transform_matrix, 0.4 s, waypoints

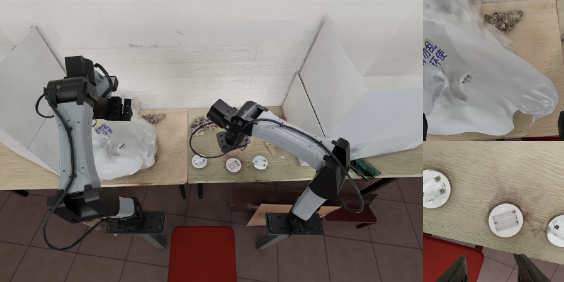R 234 -44 184, 27 5 -96, 32 -95 4, 39. L 274 341 306, 49 0 -87, 1 -100 1, 98. Camera -186 41 867, 54 -2 -84, 0 -100 3
right matrix: 0.907 0.318 0.274 0.234 0.318 -0.947 0.048 -0.044 0.275 0.044 -0.961 0.184; gripper: 0.039
left matrix: 0.872 0.008 0.490 0.274 0.009 -1.000 -0.001 0.341 0.490 0.005 -0.872 0.306; gripper: 0.098

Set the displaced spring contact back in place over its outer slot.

right matrix: 0.922 -0.002 0.388 0.238 0.002 -1.000 -0.012 -0.054 0.388 0.012 -0.921 0.208; gripper: 0.040
left matrix: 0.872 0.008 0.490 0.274 0.010 -1.000 -0.001 0.341 0.490 0.006 -0.872 0.306
